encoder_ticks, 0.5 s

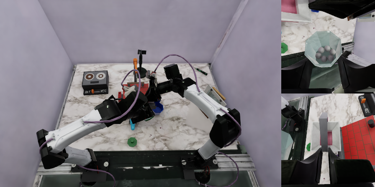R joints 28 94 82 -32 -59 -28, 285 3 249, -8 93 -35, 98 1 -21, 12. L joints -62 76 82 -53 -12 -71, 172 -5 276, 50 -49 -71, 6 -80 59, 54. Camera -158 45 954, 56 -2 -83, -2 -100 2
2363,3114,2978,1682,1373,1733,12,1340,2915,2984,1448,1913,1238,54

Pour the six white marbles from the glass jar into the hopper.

2363,3113,2978,1682,1373,1733,0,1343,2910,2963,1457,1937,1240,14
